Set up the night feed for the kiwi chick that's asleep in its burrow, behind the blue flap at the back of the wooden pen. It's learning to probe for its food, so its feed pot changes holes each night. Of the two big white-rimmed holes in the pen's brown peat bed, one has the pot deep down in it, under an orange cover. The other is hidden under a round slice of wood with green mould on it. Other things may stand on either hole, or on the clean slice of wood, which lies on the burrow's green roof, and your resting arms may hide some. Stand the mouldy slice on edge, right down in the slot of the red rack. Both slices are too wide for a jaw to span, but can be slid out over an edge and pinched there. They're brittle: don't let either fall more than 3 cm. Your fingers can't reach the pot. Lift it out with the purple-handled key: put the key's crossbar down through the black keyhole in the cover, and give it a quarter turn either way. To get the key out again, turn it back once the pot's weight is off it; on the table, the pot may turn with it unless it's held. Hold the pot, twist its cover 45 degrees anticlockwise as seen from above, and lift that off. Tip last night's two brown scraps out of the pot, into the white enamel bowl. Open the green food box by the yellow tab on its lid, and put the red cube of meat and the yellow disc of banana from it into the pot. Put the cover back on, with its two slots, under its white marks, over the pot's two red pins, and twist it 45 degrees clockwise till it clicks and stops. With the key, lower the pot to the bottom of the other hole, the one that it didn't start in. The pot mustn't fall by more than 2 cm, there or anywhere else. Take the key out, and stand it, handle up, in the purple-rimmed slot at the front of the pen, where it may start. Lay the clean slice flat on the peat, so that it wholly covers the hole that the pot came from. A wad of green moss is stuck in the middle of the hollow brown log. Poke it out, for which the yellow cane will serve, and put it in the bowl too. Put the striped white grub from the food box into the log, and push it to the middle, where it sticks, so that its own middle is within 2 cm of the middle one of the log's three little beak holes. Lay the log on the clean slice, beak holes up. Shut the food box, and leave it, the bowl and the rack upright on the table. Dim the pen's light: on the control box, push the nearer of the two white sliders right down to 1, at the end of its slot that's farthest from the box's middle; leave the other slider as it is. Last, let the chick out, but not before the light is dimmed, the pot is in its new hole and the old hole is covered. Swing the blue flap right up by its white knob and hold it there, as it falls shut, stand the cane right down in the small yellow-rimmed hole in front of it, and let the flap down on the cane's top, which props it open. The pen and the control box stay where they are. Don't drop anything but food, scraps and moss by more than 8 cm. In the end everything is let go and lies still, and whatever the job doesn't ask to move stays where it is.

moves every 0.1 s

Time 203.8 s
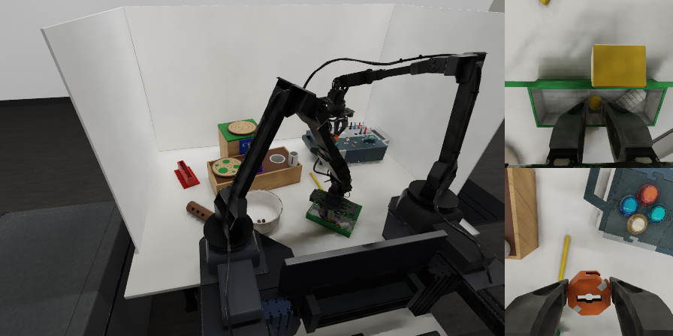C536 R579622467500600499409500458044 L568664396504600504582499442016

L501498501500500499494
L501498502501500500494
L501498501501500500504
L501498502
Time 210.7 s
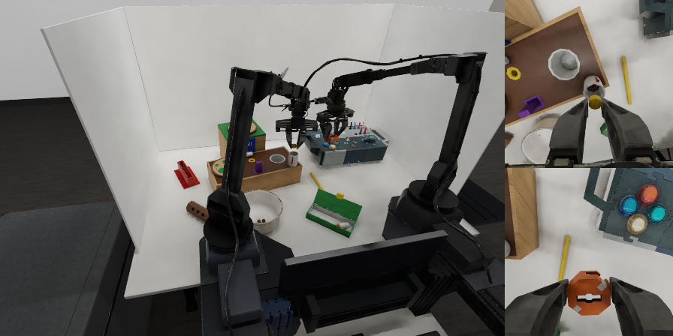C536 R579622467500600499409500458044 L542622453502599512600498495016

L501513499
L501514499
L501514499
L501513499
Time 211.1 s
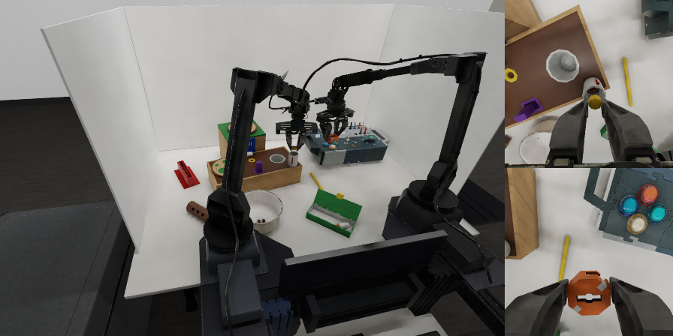C536 R579622467500600499409500458044 L542625453502599512600498495016

L501510499
L500507498
L500505498
L500505498
L500505498
L500505498
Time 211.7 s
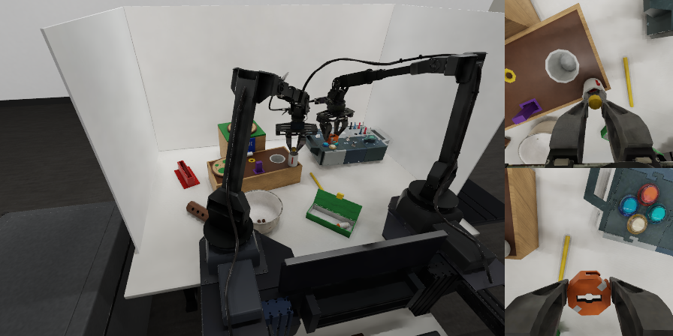C536 R579622467500600499409500458044 L542626453502599512600499495016

L501505499
L501504499
L501502499
hold
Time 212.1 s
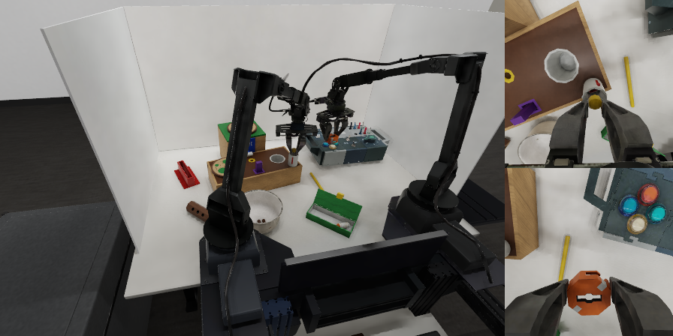C536 R579622467500600499409500458044 L542627453502599511600499494016

hold
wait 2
L501500499500499500514
L500500500500499499513
L500500500500500500508
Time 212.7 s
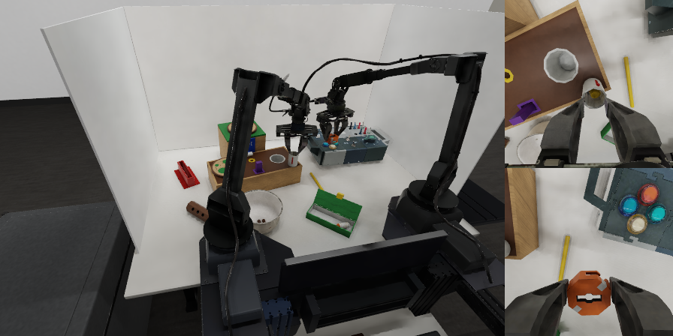C536 R579622467500600499409500458044 L543627453502599511600499495028

hold
hold
hold
hold
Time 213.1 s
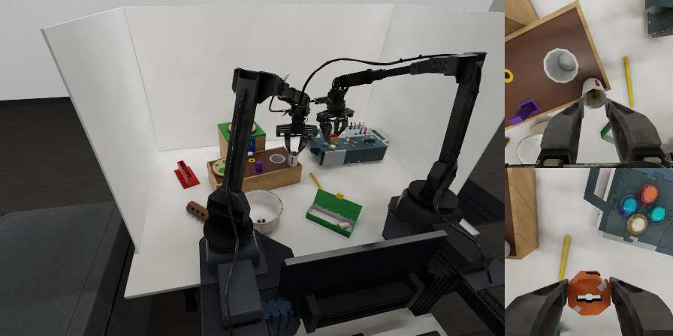C536 R579622467500600499409500458044 L543627453502599511600499495028

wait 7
L503486505502500498500
L506472510505500497500
L506471511505500497500
L505472507504500497500
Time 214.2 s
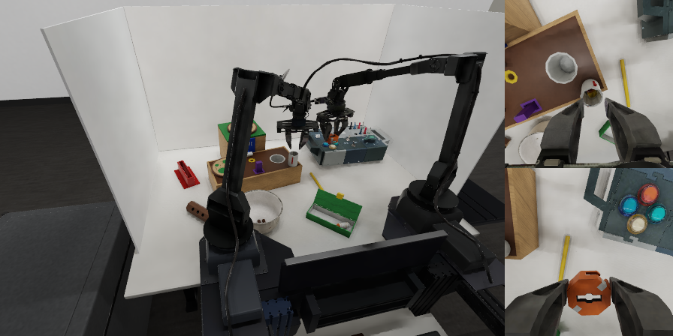C536 R579622467500600499409500458044 L543623455503599513600498495028

L503474504503500498500
L498486494505500492528
L494500484507499486528
L492505482511497482516
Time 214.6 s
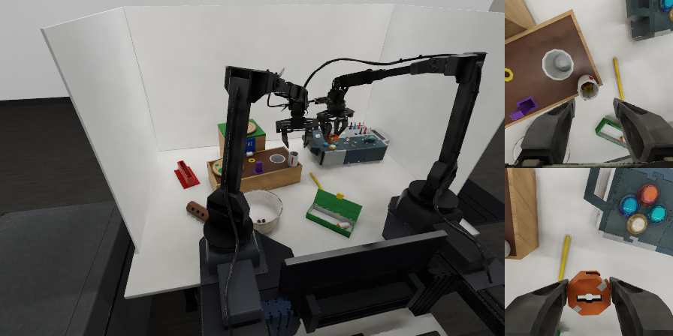C536 R579622467500600499409500458044 L543621451512598518599488494055

L491506485513495481500
L492504487515494482500
L492504487516492483500
L492505487518492486500
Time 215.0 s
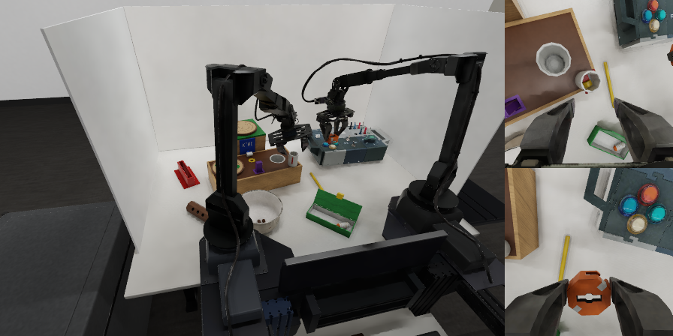C536 R579622467500600499409500458044 L541623446530588536595469497055

L492506486519491488500
L493506488520491490500
L495507488520492493500
L497509490520493497500
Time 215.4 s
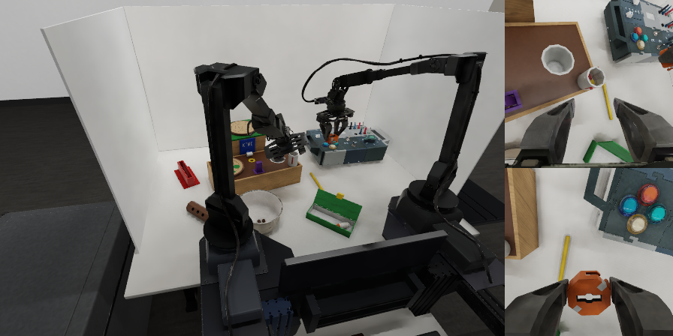C536 R579622467500600499409500458044 L539625442534573559591459498055

L498511491521493500500
R486498496502500502490 L498510494519494503500
R472498492504501503490 L498511496517494505500
R464497489504501504490 L498511498514495506500
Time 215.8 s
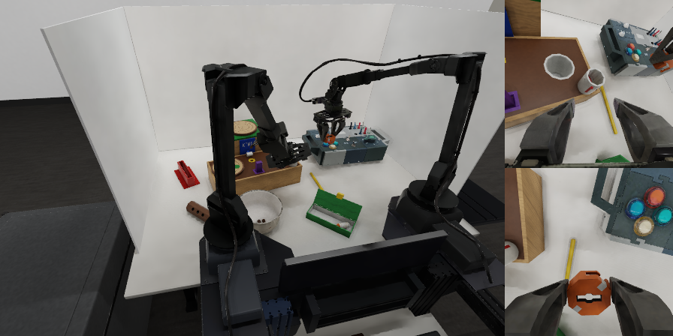C536 R574622465499600502409499459044 L539627441528558577592462495055

R460496487504500505490 L499510500513495507500
R460495488504501505490 L500508501514496509500
R461494491504501505490 L500508502513496509500
R459494490504501505490 L502507502513496509500
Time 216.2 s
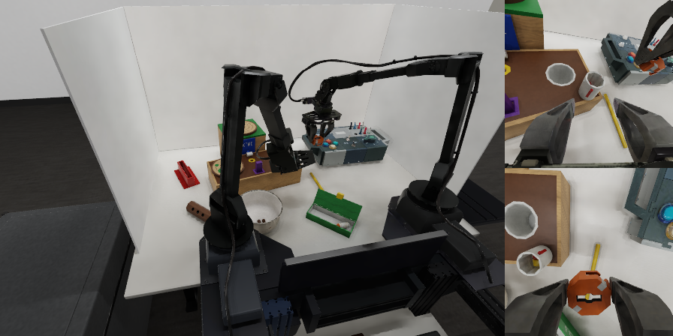C536 R561621461494600506408497460044 L540629441520546586595471494055

R458495491504501505490 L503506504513496509500
R460495491504501505490 L505504506513496508500
R459495490504500505490 L505503507513496509500
R462495491504501504490 L504504506512496509500
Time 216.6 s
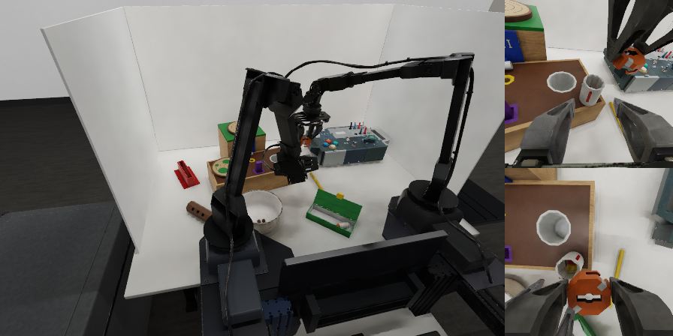C536 R548620457489599509408493462044 L542631443511535593598481495055

R465495492504501504490 L503504505511496508500
R473496494503500503490 L502503504509496506500
R483496499502500503490 L504504505512495508500
R491497502 L506504507516493510500
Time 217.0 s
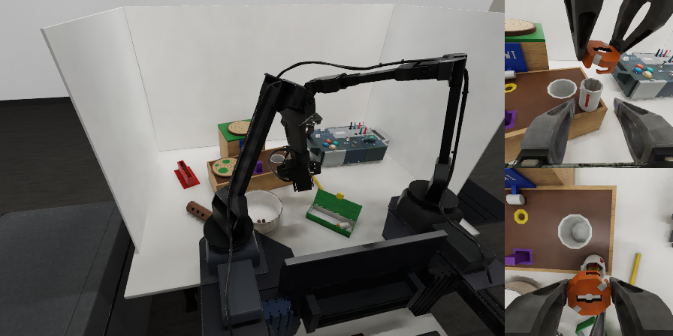C536 R541619454486598512408492462044 L544632445504522597599490498055

R496497503 L505503504512495508500
R496498502 L502501501506498504500
R499500500500500500490
R501503498 L497500501
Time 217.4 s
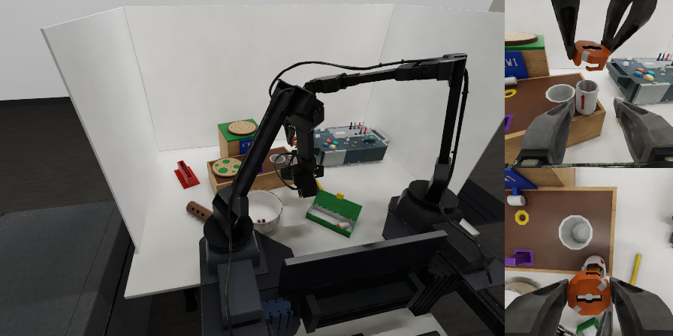C536 R541619455486598512408491462044 L545632446501515599600494500055

R502504498500500499490 L497501500
R502504498 L495502499
R501503498 L493503497500499503500
R501503498 L491505496499499503500
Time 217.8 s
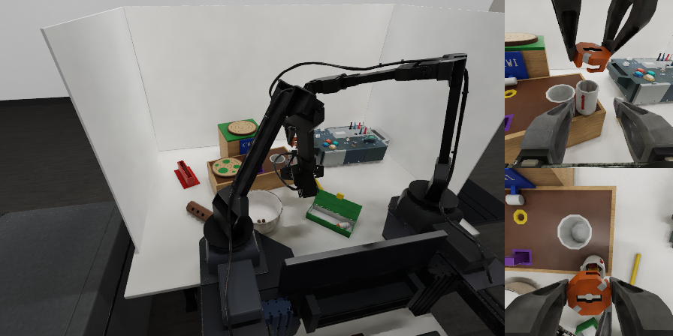C536 R541620454486598512408492462044 L545633446501515599600495500055

R501502498 L489506495498499504500
R500502498 L491506496499499504500
R500502498 L493504497499499503500
R500502498 L494503498
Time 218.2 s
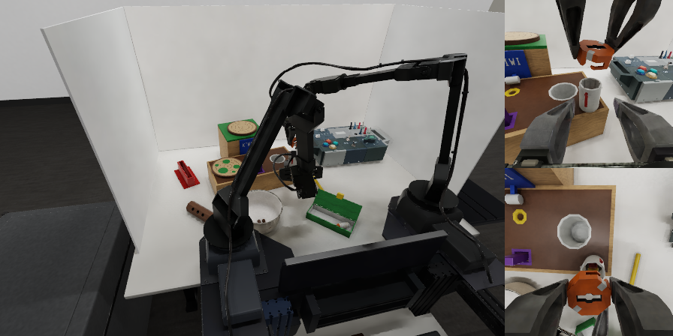C536 R541620454487598512408492462044 L544633445500516599600496501055

R500502499 L494502498
R500502499 L495502497
L495502497
L494503498
R500502499 L495502498
L495502498
R500501498 L495503498
L495503498
L495502498
L495503498
L495503498
L495508505
